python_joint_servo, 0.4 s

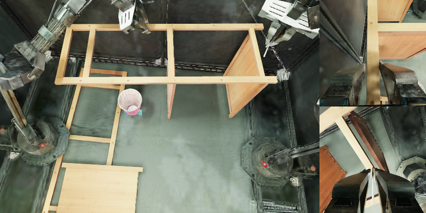R joints -64 0 -35 0 121 51, 286 -325 397, 5 2 -100, -41 -91 -4, 4. L joints 51 20 -40 -28 80 43, 359 54 336, 5 -63 -77, -100 -9 1, 20. Camera -155 -27 890, 38 2 -93, 9 -100 1
right.servo_j([-1.114, 0.001, -0.606, -0.002, 2.111, 0.883])
right.gripper.move(0.004)
left.servo_j([0.891, 0.352, -0.692, -0.488, 1.396, 0.748])
left.gripper.move(0.020)

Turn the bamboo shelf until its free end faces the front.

right.servo_j([-1.185, 0.124, -0.789, 0.004, 2.101, 0.480])
right.gripper.move(0.000)
left.gripper.move(0.000)
